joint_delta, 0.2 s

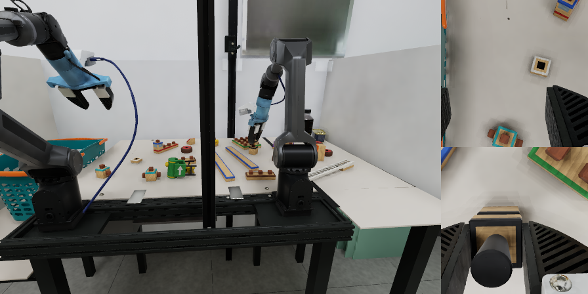R joints -6 106 -77 13 58 -64, 384 -276 62, 13 17 -98, 79 -61 0, 31. L joints 4 42 -49 -10 61 13, 219 272 236, 66 -7 -75, -10 -99 1, 59. Camera -494 -54 318, 95 -8 -31, -9 -100 0

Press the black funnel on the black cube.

R503503514497484500469 L500500500500500500501
